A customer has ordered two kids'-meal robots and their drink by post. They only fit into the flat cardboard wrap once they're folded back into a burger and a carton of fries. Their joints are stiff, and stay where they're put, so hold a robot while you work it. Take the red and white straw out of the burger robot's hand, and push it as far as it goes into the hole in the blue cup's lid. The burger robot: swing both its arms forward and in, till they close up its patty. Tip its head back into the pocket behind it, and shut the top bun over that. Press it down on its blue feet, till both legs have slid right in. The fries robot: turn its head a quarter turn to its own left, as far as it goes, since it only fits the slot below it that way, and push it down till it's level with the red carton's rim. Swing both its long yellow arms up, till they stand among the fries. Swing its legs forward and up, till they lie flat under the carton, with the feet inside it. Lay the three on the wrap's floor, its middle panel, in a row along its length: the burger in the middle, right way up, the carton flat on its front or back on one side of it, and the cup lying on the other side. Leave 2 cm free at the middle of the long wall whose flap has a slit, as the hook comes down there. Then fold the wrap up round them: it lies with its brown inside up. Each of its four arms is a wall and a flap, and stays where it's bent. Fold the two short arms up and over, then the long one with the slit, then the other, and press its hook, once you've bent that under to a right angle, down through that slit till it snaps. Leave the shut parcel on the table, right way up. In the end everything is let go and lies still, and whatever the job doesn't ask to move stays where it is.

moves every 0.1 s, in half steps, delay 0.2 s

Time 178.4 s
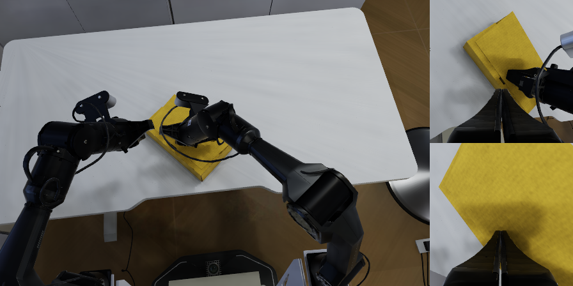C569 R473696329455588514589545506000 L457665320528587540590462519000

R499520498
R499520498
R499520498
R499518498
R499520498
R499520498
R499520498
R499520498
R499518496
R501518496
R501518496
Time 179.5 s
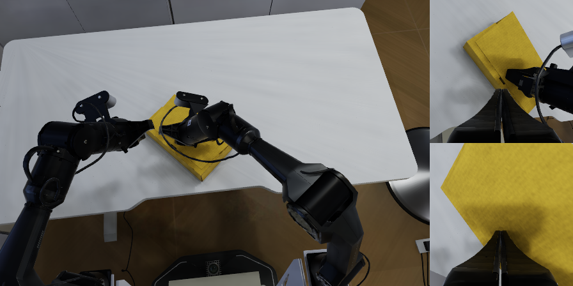C569 R472696329454587514589546506000 L457665320528587540590462519000

R501518496
R504498495 L487506474507502506540
R504480495 L473510447515502512540
R504464495 L463516430521504516540
R504464495 L476512452517504513540
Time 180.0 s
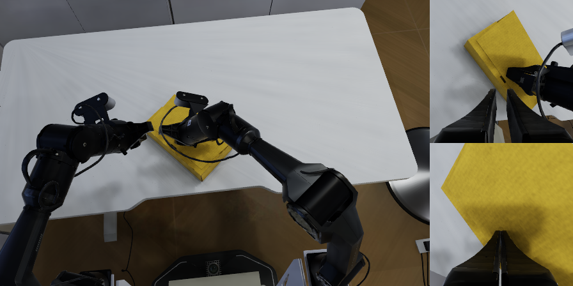C569 R472696329454588514589546506000 L455666317526587542591463519031

R513454491502500499500 L478512452517504513540
R521440491508502500500 L474514445519504514539
R528428487512502501500 L465516430522504517522
R521432493512502503500 L475512454515504512508
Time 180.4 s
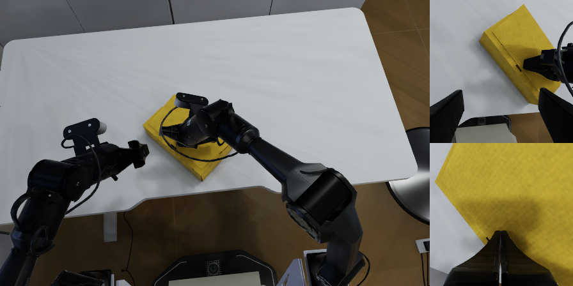C569 R474696327457590511591542505000 L450667307520584550594470513091

R535436485516504502500 L489506480509502506500
R554440475519504499500
R564440470523504498500 L504504501
R563436474527506499540 L504504501
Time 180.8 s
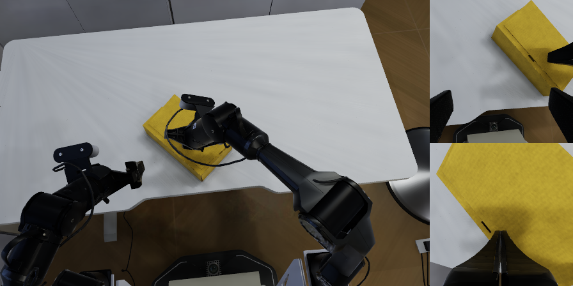C569 R481691322461591514592539506000 L446668301516582555596474510098

R565436474529506502540 L504504501
R562438478529506502540
R543444487522506504540
R533446492520504503540
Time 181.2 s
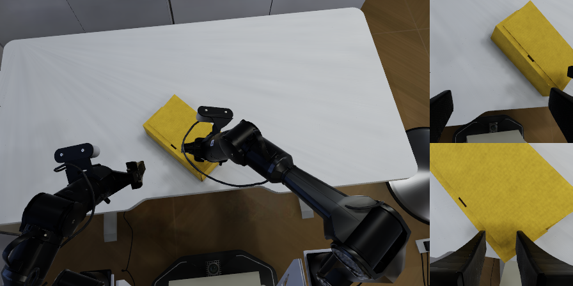C569 R493687315466591524594533508044 L446669301516581556596474510098

R529450493519504505539
R529452491519504505522
R524452494517504507508
R519454497515504506500
